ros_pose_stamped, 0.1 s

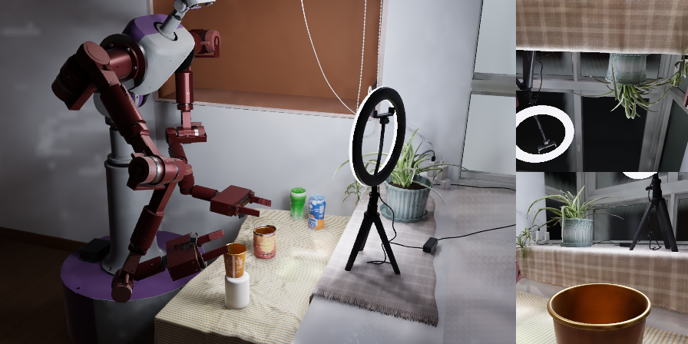R 403 -346 213, 82 48 30, 50 -86 0, 92. L 403 -1 177, 100 -6 -8, 6 100 -2, 92. Camera 1000 -1676 957, -32 88 -34, 94 34 0
right_pose: {position: {x: 0.4030, y: -0.3456, z: 0.2129}, orientation: {x: -0.572, y: -0.154, z: -0.778, w: 0.211}}
right_gripper: {position: 0.0918}
left_pose: {position: {x: 0.4033, y: -0.0010, z: 0.1772}, orientation: {x: 0.014, y: 0.733, z: -0.029, w: 0.679}}
left_gripper: {position: 0.0920}

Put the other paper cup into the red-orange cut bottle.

right_pose: {position: {x: 0.4032, y: -0.3455, z: 0.2130}, orientation: {x: -0.572, y: -0.154, z: -0.778, w: 0.211}}
right_gripper: {position: 0.0917}
left_pose: {position: {x: 0.4936, y: 0.0242, z: 0.2745}, orientation: {x: -0.034, y: 0.687, z: -0.056, w: 0.723}}
left_gripper: {position: 0.0918}
